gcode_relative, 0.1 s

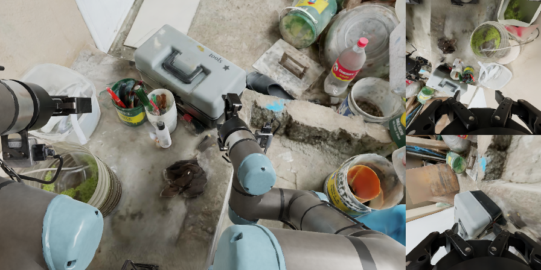R 489 -67 308, 80 16 -58, -60 16 -78, 88. L 371 270 569, 48 0 -88, -1 100 0, 88. Camera 75 13 1112, 39 -3 -92, -3 -100 2

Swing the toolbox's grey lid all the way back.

T1 G91 G1 X-7.8 Y7.4 Z-1.1 A-1.3 B-1.1 C1.4 S87.6
